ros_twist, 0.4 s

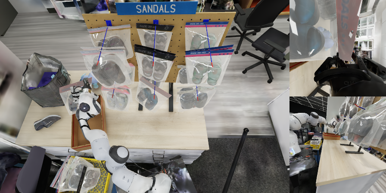R 936 226 334, 91 -8 -41, 39 -17 91, 55. Camera 10 -1 1447, 48 -12 -87, -35 -94 -6

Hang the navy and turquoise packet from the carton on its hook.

twist: {linear: {x: -0.116, y: 0.051, z: 0.036}, angular: {x: -0.15, y: -0.09, z: -0.09}}
gripper: {position: 0.015}
